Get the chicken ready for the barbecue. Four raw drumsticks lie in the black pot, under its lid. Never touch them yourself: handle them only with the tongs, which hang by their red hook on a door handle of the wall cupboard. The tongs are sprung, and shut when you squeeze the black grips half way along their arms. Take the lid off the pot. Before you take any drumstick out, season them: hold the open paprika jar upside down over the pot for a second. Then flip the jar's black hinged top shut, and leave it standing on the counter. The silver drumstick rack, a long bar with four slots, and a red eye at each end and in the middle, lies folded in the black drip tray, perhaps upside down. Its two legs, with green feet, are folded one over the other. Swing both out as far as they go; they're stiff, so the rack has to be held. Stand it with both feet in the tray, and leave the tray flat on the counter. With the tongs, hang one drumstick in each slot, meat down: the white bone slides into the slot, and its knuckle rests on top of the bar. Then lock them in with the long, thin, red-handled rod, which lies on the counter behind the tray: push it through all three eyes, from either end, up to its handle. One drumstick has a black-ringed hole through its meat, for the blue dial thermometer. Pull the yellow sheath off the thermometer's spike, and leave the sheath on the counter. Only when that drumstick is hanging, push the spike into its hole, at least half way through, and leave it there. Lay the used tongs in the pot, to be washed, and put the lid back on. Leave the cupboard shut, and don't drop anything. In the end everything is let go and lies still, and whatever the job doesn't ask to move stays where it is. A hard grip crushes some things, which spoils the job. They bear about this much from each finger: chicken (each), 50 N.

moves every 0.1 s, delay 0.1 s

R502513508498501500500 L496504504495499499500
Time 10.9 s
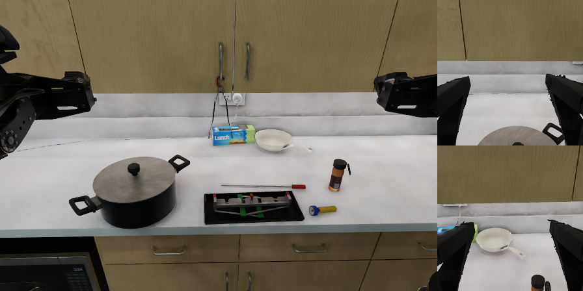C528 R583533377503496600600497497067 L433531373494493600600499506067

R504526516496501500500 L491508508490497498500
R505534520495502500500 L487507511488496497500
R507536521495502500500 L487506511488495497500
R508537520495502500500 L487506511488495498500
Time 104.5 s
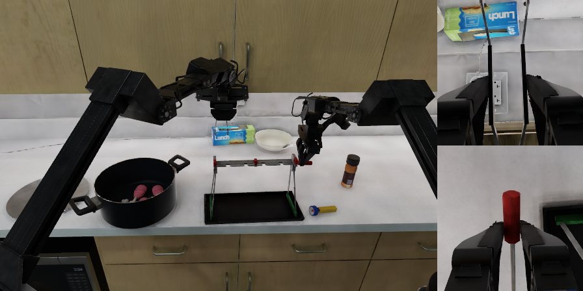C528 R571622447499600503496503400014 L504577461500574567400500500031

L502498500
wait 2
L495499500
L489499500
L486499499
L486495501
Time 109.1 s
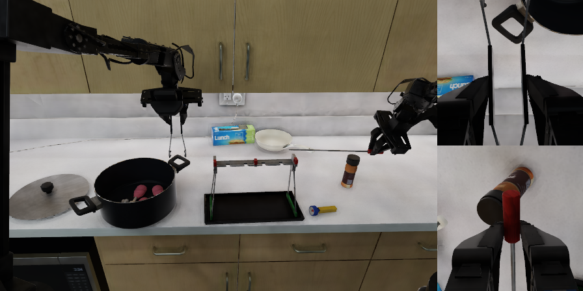C528 R624606438494592538500538407014 L470577428498592538400500495031

R526500481505499500490 L471512483486498500500
R531498478506499499490 L464513481484497499500
R525501483503501500490 L474512487488498499500
R522501479503500500490 L474512486489498499500
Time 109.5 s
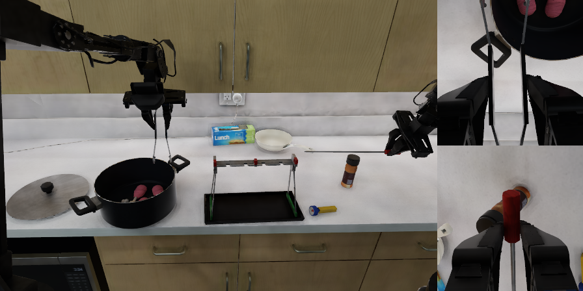C528 R632604434493590543503543410013 L462578423499596526400501494031

R518502473503497500490 L472513482487498499500
R519500470504497500490 L468513480485498499500
R518502475 L473512485488498499500
R510504486 L480512485490499499500
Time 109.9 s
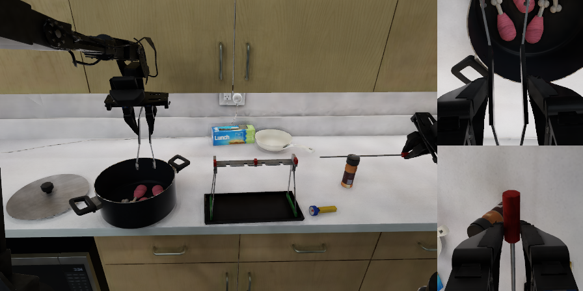C528 R641602425493588548506548413014 L450580417500599513400501491031

R500507494 L485512485491499500500
R496508497 L486511485491499500500
R496508498 L486510487492499500500
R497507498 L489510489493499499500
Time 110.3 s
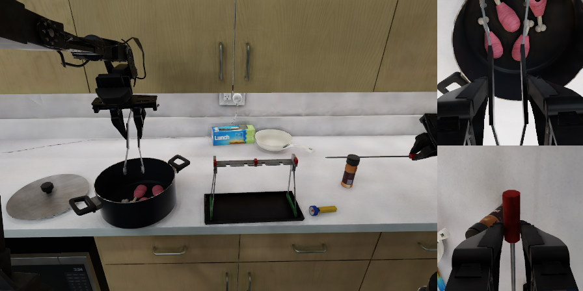C528 R644602423493587549505549413014 L444581412501600505401501490031

R497507498 L491510491494499499500
R497506499 L493510492494499500500
R498505499 L493509492495500500500
R498505499 L493509492495500500500
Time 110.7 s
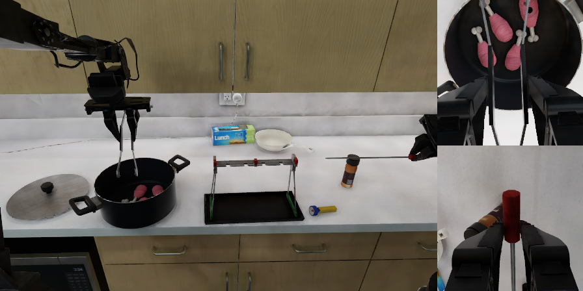C528 R643602423493587548505549413014 L441582410501600501401501489031

R498504500 L493509492495499500500
R499504500 L495509493495499500500
R499504500 L498509495496500500500
R499503500 L500508497497500499500
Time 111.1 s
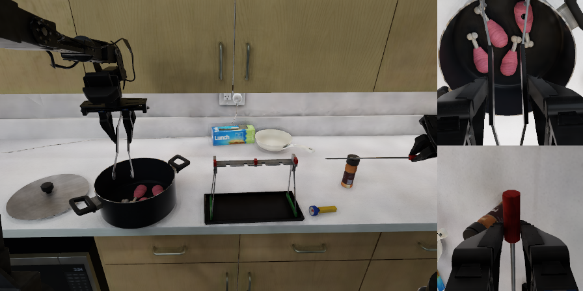C528 R643602423493587548505549413014 L439582408501600499401501488031

R499503500 L500508497497500499500
R499502500 L500508497497500500500
L499508497497500500500
L500508498
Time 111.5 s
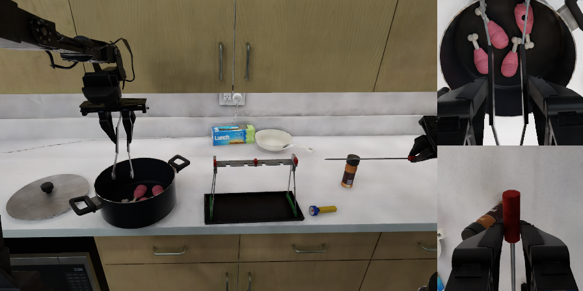C528 R643603422493587548505548413014 L439582408502600498401502489031

L500507498
L500506499
L500504499
L500502500
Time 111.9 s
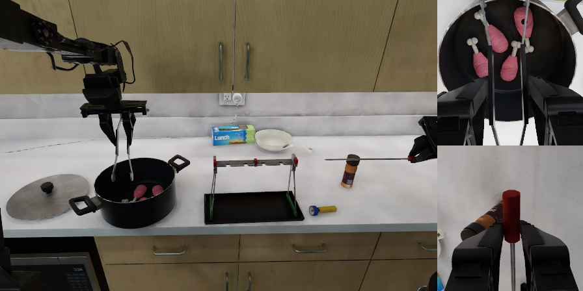C528 R643603422493588548505548412014 L439583408502600497401501489031

hold
hold
hold
hold
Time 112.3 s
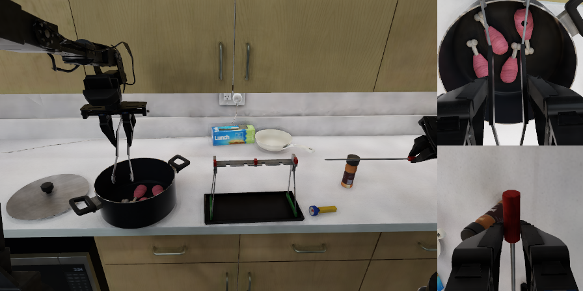C528 R643603422493588548505548412014 L439584407502600496401501488031

L495509511501498500500
L491519522501495500500
L487524530501493501500
L491515524502494501500
L491515524503495500500
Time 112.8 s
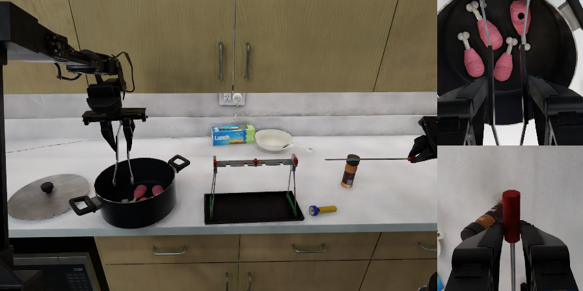C528 R643603422493588548505548412014 L437590413502600495401501485031

L490519527503494500500
L487524530503493500500
L490516522502495500500
L491518518503495501500
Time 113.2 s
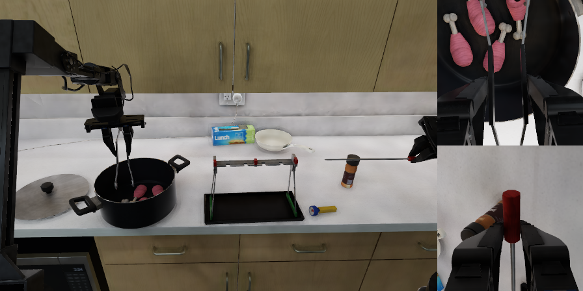C528 R643603422493588548505548412014 L432599421502600497402501478031

L491522517503495500500
L490524516503495500500
L492513511503496500500
L495509504503498500500
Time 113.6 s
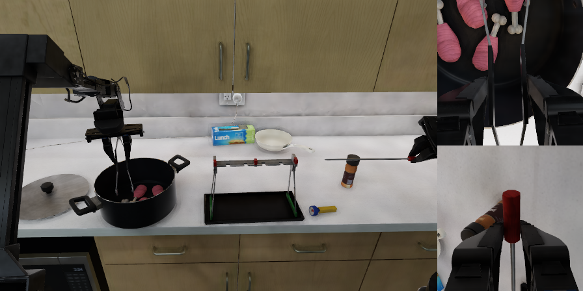C528 R643603422493588548505548412014 L429608425502600498404501473031

L497509499
L498512495
L497509495
L498507495
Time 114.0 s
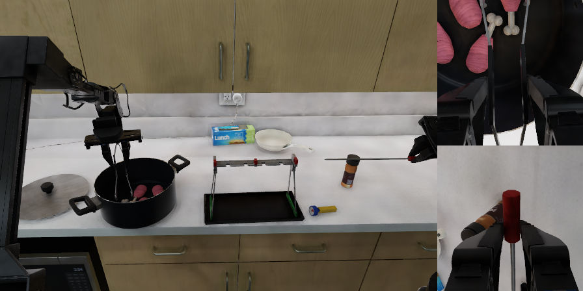C528 R643603422493588548505548412014 L428612425501600499404501472031

L498505496
L498504496
L499504496
L499504497
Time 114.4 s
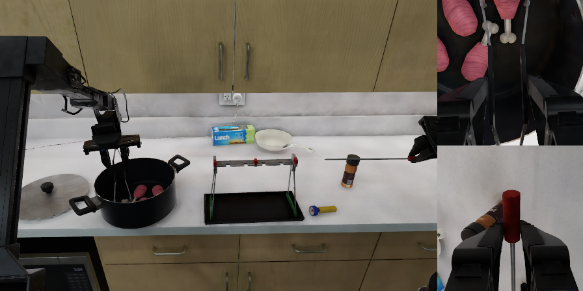C528 R643603422493588548505548412014 L427615423501600499404501472031

L498501498
hold
L500497500
L500496501
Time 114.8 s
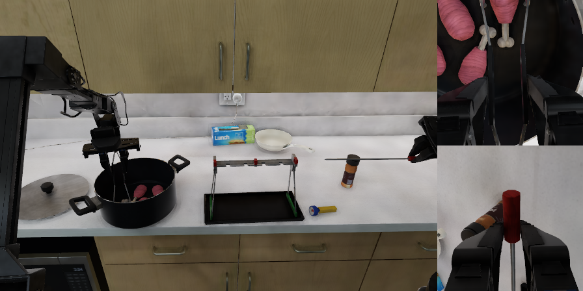C528 R643603422493588548505548412014 L426617422501600499404501472031

L501496501
L501496501
L501496501
L501496501
L501496502
L501497501
L501498500
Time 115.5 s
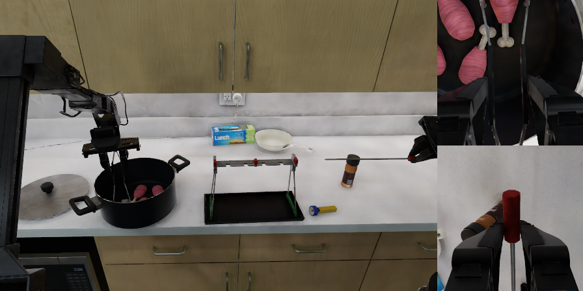C528 R643603422493588548505548412014 L426617422501600500404501472031

hold
hold
hold
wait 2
L501505501500500500514
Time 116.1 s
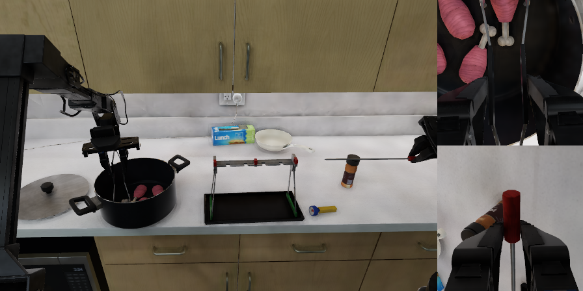C528 R643603422493588548505548412014 L426616422501600500404501472031

L501510501
L502515500499500500496
L501520499498500500489
L501522498498500500492
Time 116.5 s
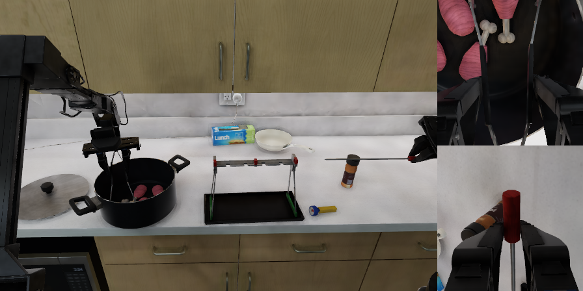C528 R643603422493588548505548412014 L426617423501600502404502472043

L502521498
L502519498
L502516497
L501516496498500500507
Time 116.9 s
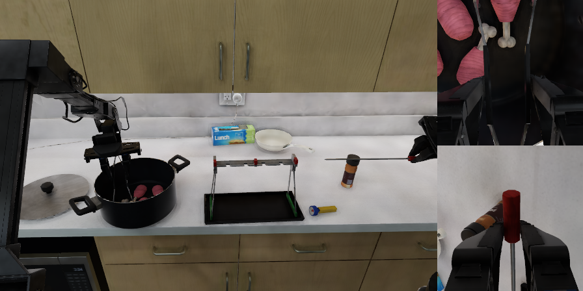C528 R643603422493588548505548412014 L426621423501600501404502472038

L501517496
L501518496
L501518497
L501515497
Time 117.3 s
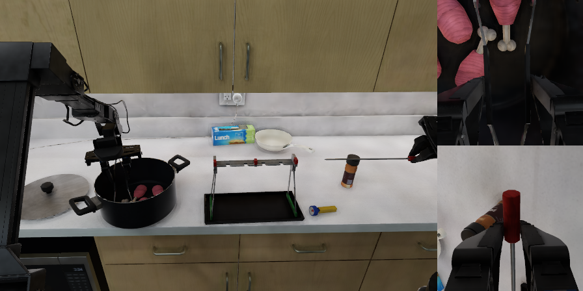C528 R643603422493588548505548412014 L426624423501600501404502472038

L501512496
L501510497
L501510496
L501510496
L501510497
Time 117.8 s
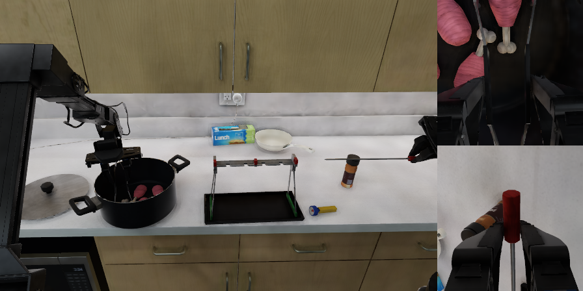C528 R643603422493588548505548412014 L426625423501600501404502472038

L501507497
L501504498
hold
hold
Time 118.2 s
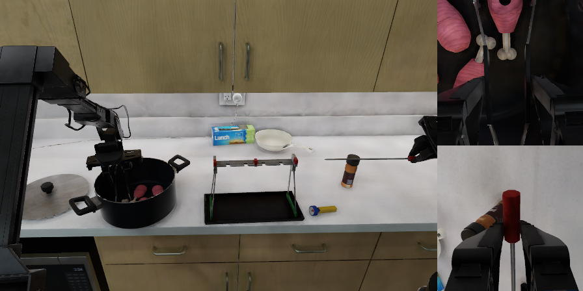C528 R643603422493588548505548412014 L427627422501600500404501472038

hold
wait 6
L500499500500500500490
hold
L500499500500499500466
